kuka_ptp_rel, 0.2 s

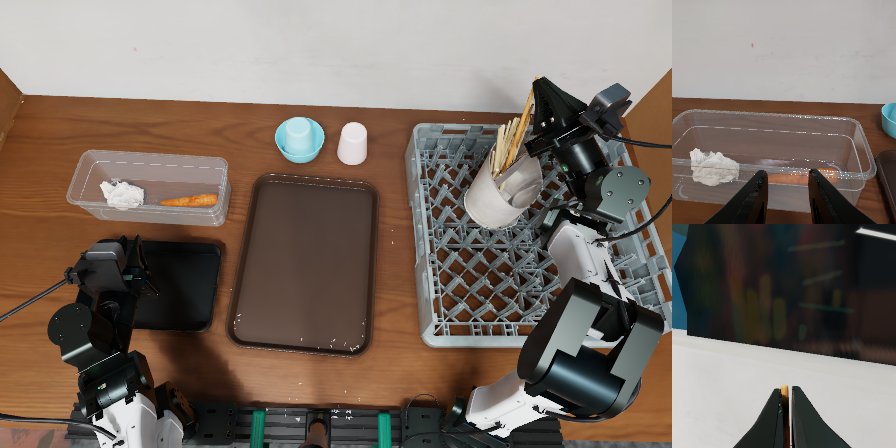R joints -23 101 65 70 -51 25, 467 -315 406, 79 50 35, 51 -86 6, 4. L joints 30 33 10 17 28 2, 271 323 217, 99 6 -9, 6 -100 0, 20. Camera 8 -4 869, 43 -2 -90, 2 -100 3

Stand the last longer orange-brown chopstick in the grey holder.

R: PTP_REL {A1 -0.46, A2 1.76, A3 -2.46, A4 4.72, A5 -0.63, A6 0.22}
R: GRIP(0.0)
